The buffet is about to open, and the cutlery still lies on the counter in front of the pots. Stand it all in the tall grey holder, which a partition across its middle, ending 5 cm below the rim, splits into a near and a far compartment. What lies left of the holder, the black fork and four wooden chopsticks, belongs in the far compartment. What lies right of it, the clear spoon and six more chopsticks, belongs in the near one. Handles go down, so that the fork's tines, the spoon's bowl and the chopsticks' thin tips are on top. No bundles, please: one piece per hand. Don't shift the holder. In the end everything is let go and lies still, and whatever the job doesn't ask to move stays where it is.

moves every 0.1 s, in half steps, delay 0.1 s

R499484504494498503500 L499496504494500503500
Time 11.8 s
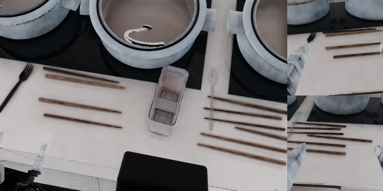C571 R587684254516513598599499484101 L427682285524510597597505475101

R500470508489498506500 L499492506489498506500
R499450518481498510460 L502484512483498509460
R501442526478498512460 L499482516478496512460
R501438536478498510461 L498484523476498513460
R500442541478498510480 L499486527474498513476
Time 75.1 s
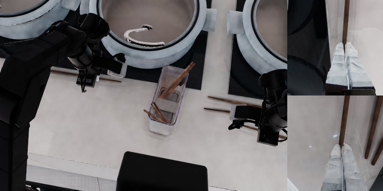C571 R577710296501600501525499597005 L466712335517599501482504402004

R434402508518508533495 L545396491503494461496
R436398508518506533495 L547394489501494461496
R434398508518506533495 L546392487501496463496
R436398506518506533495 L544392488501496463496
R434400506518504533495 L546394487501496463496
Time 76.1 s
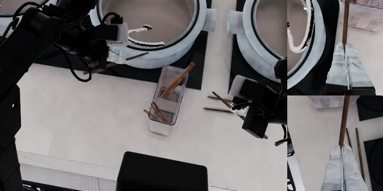C571 R545664300449581529541493591005 L490667329572570501497505400004

R436404504520504533495 L547400481503496463496
R435404502520504533495 L547400479503496463496
R435410502518504533495 L546406475501498463496
R435414502519504535495 L546412475501500461496
R437428502519506535495 L546424475501498461496
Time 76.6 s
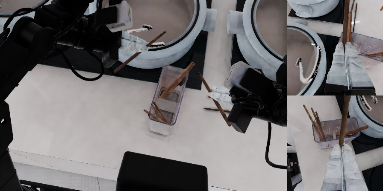C571 R529642302431558544549493587005 L502645327590544505504503400004

R441440499519506535495 L544434473501498461496
R454464494514502530495 L534454473502500467496
R468482494510500522495 L522470476503500473496
R479490496507502517495 L515480481500500480496
R483490497505502513495 L509484484501500484496
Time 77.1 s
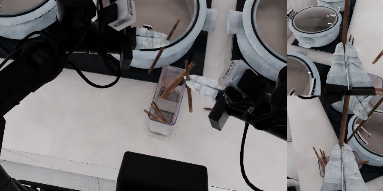C571 R517631303421532553554495584005 L511634324598517507508500400004

R487492496504500511495 L508484488502500487496
R489492496505502513495 L508486488500500488496
R487490496505502515495 L510486490499500484496
R485490495507502515495 L510488490501500482496
R489494496504500509495 L506492491500500488496
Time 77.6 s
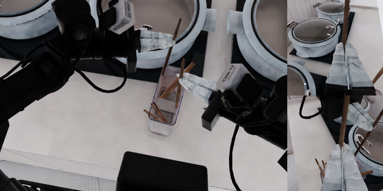C571 R514629303420520556557497582005 L514632323600504509509498400004

R495498495 L502494491
R499496496 L501494494
R499496496 L501492494
R499496496 L499492494
R499496496 L499494494
R500496498 L499494496
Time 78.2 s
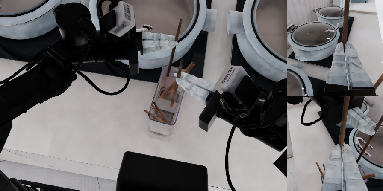C571 R513629303419518556557498582005 L514631322600501509509498400004

L499496496
hold
hold
hold
hold
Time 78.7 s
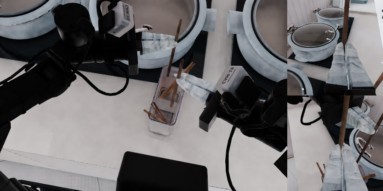C571 R513629303419518556557498582005 L514631322600501508509498400004

hold
R496526499502502498495 L506526501500500502496
R489550498503502495495 L510550500501500504496
R487576498500500492495 L512572500500500508496
R488582500498500490495 L513582502498500511496
R488584502498500488495 L513584502496500511496
R488586502498500488495 L513584502496500511496
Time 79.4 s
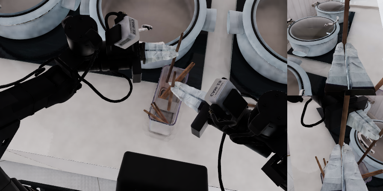C571 R511640302420518557557494582005 L516642321600504509509499400004

R490586502498502490495 L513586502498500511496
R490584500498500490495 L513586504498500511496
R488586500498500488495 L513586502496500511496
R490586502500502488495 L513586502496500511496
R490584500500500488495 L511586502498502511496
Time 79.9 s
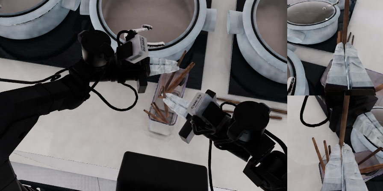C571 R509658302422524558557489581005 L518660321599511509509499400004

R491582498498500490495 L511584502498500511496
R494562499499500492495 L509566502495500507496
R496544499499500494495 L506548501497502505496
R498522502499502496514 L504526501499500504514
R500510502500500498511 L502514502498500502512
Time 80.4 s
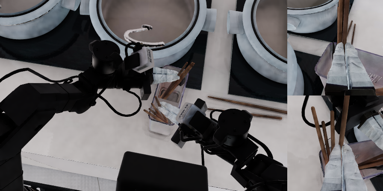C571 R507671302423528558557487581006 L520674322598516508509498400005

R500506500500500498508 L500506500500500502508
R500506502 L500506500
R500506502 L500504500
R500506502 L500504500
R514494489 L482494499
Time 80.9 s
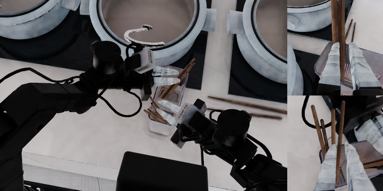C571 R507672302423528558556486581015 L520674322598517508509498400015

R527482479 L463484499
R540486484494498489500 L457470500501500496500
R546500497488496480500 L460458502502498491500
R554510508483496473500 L459456500502498489500
R557514510482496469500 L457454500504498487500
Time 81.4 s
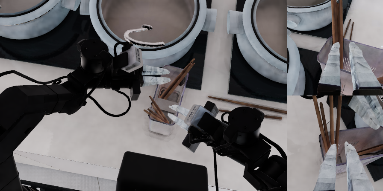C571 R514673299426541553552486584015 L513671321599515507508497400015

R559514511484496468508 L457452500504498487500
R559518509484494468508 L457452498502498487500
R561526509484492468505 L457452498504498487500
R561534509484490466500 L455452500504498489500
R561542509484490466500 L459458500504498489524
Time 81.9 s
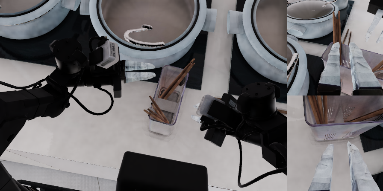C571 R529679301439568541541483590023 L504661320600505508508497400015

R559542509484490466500 L463460499504498487524
R555546510483490465500 L471470499502498489513
R553546512485490464500 L478478500502498491500
R547550513485490466500 L486488501
R545550514484490466500 L492496500
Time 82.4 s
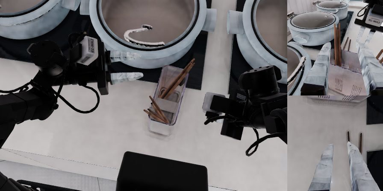C571 R543691303460588525525484595023 L497654320600497508508498400039

R540552517483492465500
R536550520483494465500
R528548521481494465500
R524544520482496469500
R511528514488498482500
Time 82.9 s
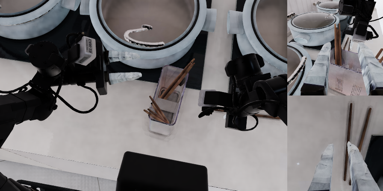C571 R553704307489599510516492598023 L497653320600496509509498400039

R508522513493498487500
R510518512495498487500
R508518513494498489500
R508518509492500491500
R506514509495500493500
